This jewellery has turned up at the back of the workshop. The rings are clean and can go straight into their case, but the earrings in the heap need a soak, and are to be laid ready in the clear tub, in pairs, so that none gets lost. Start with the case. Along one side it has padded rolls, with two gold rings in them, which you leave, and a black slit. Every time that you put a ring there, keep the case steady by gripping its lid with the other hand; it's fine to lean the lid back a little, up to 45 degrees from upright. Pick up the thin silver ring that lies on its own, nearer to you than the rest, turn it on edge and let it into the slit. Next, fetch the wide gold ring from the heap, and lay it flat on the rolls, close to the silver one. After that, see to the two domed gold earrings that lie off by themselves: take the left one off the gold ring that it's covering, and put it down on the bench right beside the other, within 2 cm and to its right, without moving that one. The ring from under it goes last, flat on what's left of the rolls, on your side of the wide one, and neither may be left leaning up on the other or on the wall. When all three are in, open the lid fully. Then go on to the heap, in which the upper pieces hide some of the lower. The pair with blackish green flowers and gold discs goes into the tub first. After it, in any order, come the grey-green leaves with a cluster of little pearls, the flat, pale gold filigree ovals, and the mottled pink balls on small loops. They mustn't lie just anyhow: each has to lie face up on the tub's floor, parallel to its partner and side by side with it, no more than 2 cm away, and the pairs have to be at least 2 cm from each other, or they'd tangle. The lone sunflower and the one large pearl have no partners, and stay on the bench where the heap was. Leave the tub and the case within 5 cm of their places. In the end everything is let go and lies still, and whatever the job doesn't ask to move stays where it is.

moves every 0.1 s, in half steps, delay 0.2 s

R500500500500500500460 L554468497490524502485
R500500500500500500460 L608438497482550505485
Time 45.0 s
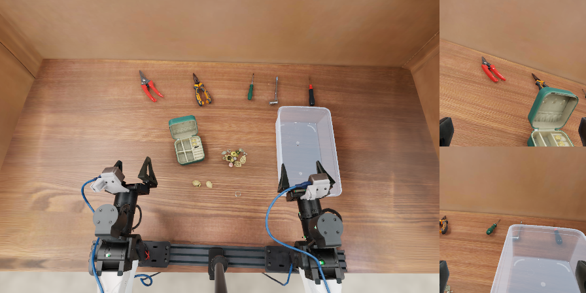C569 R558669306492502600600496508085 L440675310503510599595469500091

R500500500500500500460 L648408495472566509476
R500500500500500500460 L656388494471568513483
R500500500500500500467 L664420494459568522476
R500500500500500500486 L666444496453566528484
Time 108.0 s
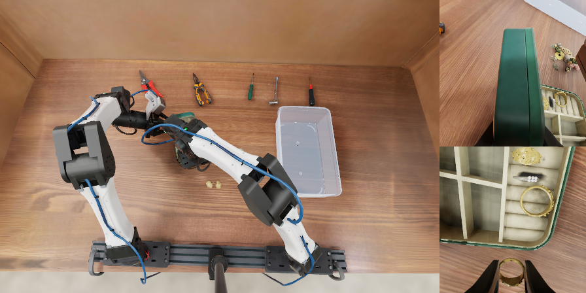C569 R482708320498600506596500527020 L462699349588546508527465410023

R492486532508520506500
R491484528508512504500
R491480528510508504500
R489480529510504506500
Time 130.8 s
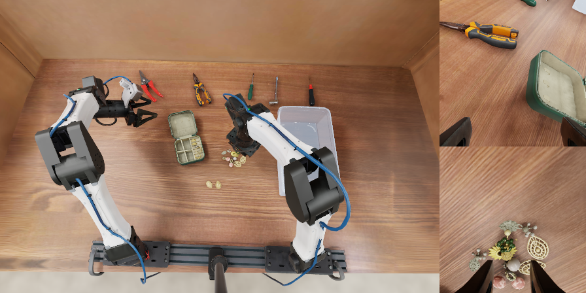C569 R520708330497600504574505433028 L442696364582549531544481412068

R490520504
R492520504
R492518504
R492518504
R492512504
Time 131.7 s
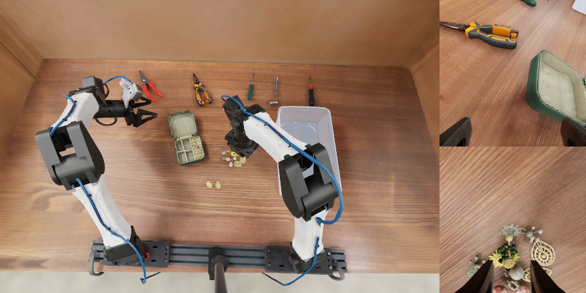C569 R518710330497600503574504433028 L442696364582549531544481412068

hold
hold
hold
hold
hold
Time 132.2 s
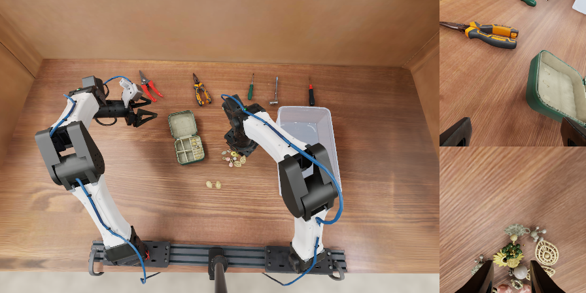C569 R518710331498600503574504433028 L442696364582549531544481412068

R502510500
R500520500498500498500
R500526500
R500528498496500496500
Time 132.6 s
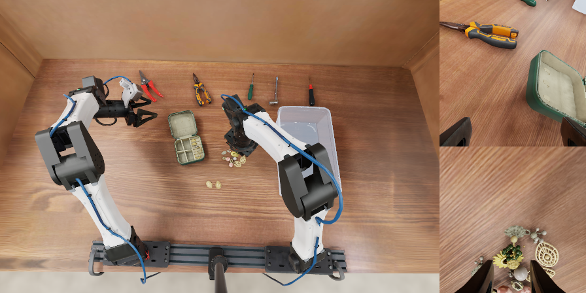C569 R518712331498600503574503433028 L442696364582549531544481412068

R502522498
R502518498496500498500
R502512498
R502512498
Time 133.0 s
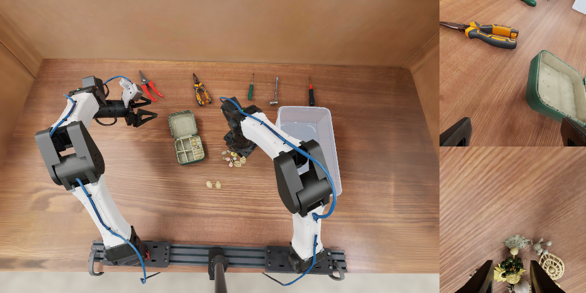C569 R518715331500600502574501433028 L442696364582549531544481412068

R500506500
hold
hold
hold
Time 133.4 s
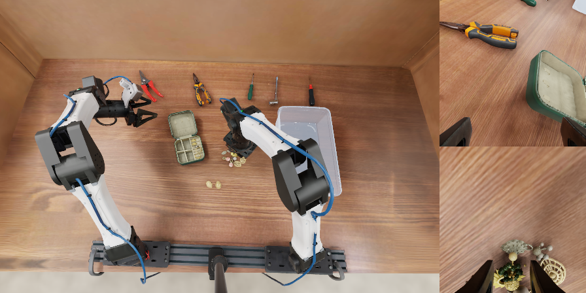C569 R518716331500600501574500433028 L442696364582549531544481412068

hold
R500502500500500500495
R500502500500500500495
R500500498500500500494
R502500498500500500494
R502500498500500500494
R502500498500500500494
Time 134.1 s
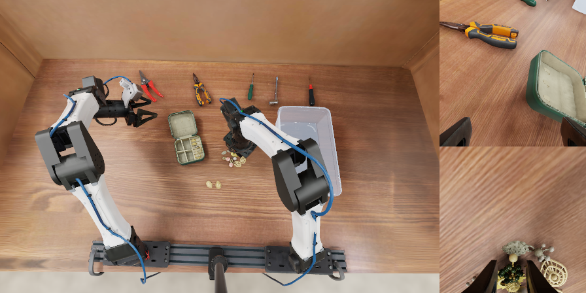C569 R518716331500600501574501433020 L442696364582549531544481412068

R502500498498500500495
R502500498498500500495
R502500498498500500507
hold
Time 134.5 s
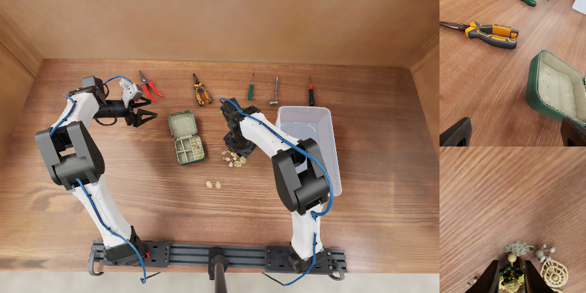C569 R518716331500600501574501433020 L442696364582549531544481412068

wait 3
R500492500502500502500
R498484502
R498472502506500504500
R498458504508500506500
R496444506512500507500
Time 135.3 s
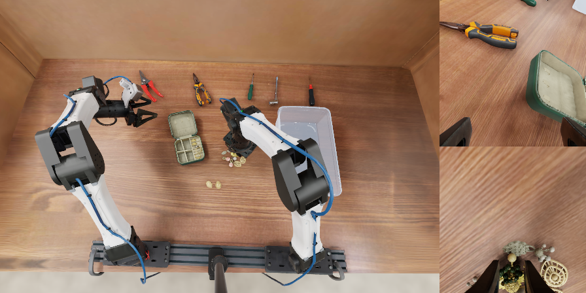C569 R518716331500600501574500433020 L442696364582549531544481412068

R496430508514500507500
R522394491514488505500
R549366474512476503500
R576354464514464501500
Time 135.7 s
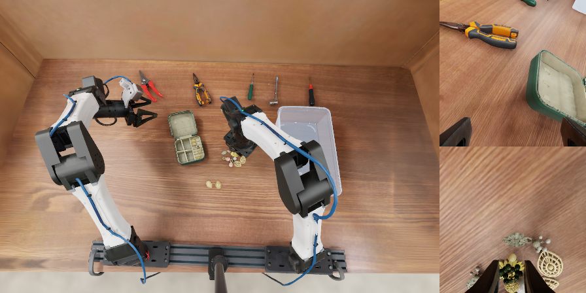C569 R519711330500600501574501433020 L442696364582549531544481412068

R600364459514458501500
R615396444510452498500
R623420432508446494500
R626448424506436492500
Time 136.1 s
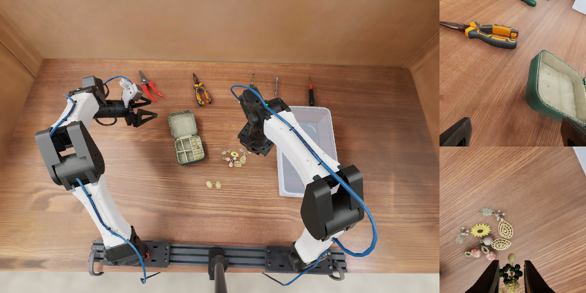C569 R533689323498600506584505445020 L442696364582549531544481412068

R630468418506430490500
R626512420503422488500
R618548422501416486500
R593592439501426488500
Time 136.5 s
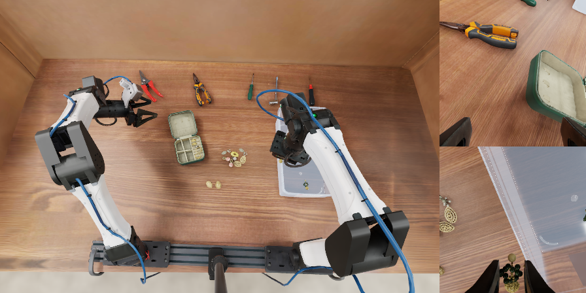C569 R557685310500600507596502473020 L442696364582549531544481412068

R574618450504440490500
R546620460494458494500
R528610463484472497500
R511584479482482501500
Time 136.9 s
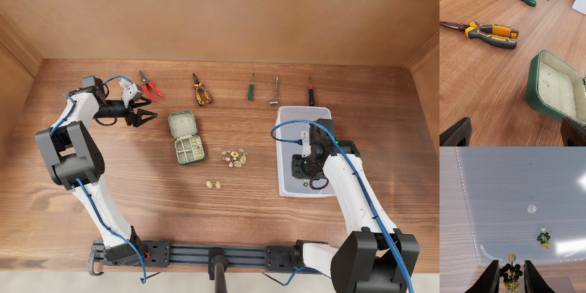C569 R568702304502600508600499495020 L442696364582549531544481412068

R505568482478488501500
R501544488484494501500
R502530494490496500500
R502514500
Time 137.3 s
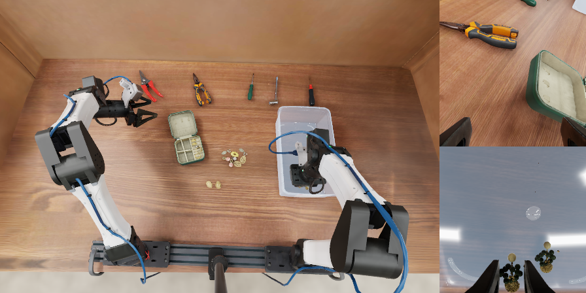C569 R569714301500600497600500502020 L442696364582549531544481412068

R502504502
R502500504
R502500504
R502500504
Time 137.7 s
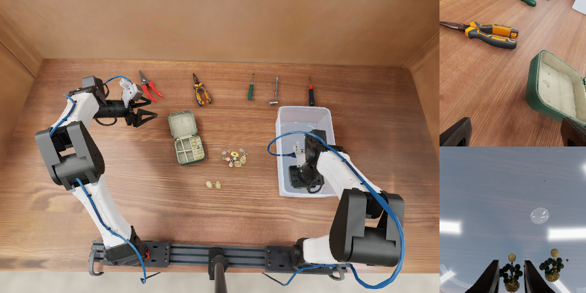C569 R569716301500600494600500502020 L442696364582549531544481412068

R502500504
hold
hold
hold
hold
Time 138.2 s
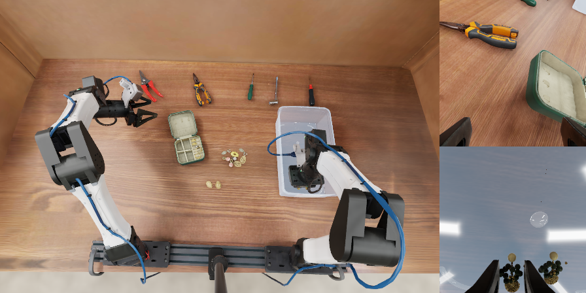C569 R569716301500600495600500503020 L442696364582549531544481412068

hold
R502500498500502500514
R500500498500502500508
hold
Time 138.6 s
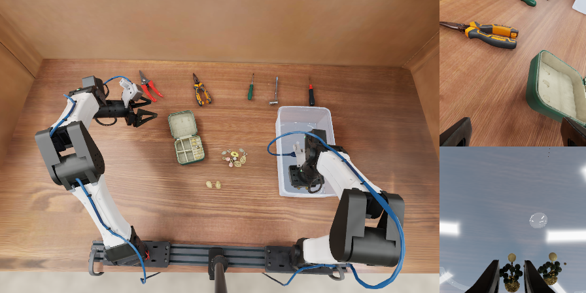C569 R569716302501600495600500504024 L442696364582549531544481412068

hold
hold
hold
hold
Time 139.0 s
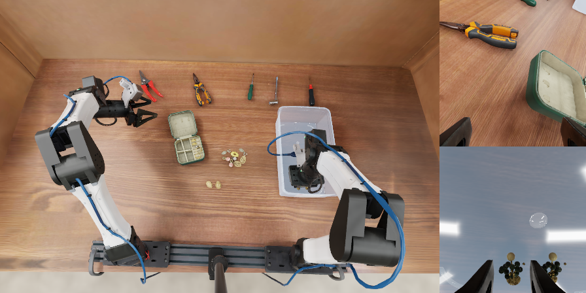C569 R569715302501600496600499504028 L442696364582549531544481412068

R500484500504500500500
R500468500510500500500
R500440500518500497500
R500420498524500497500
R486390505518484497500
R471366513510466496500
R448370543510422492500
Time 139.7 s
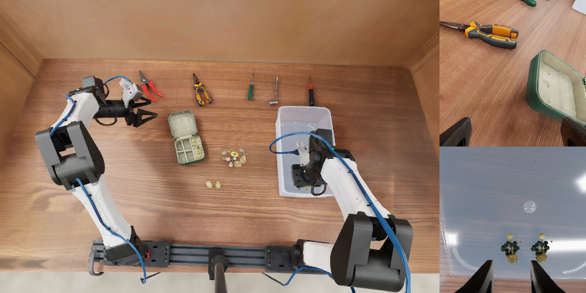C569 R569702299502600502600498506028 L442696364582549531544481412068

R431382563514384491500
R421420558507358488500
R417450554503346484500
R410488552499340482500
